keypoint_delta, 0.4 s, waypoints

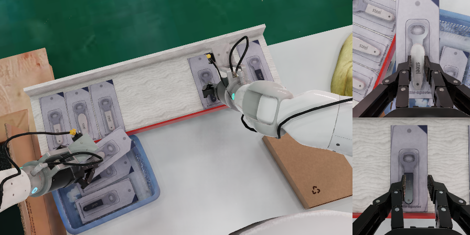R 109 1061 406, -14 88 45, 96 1 28, 34. L -213 1052 190, 31 89 32, 62 6 -78, 20. Camera 1201, 0 96 28, 100 0 0

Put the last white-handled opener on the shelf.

R486504498496500498504500502 L540500532472498536488502496
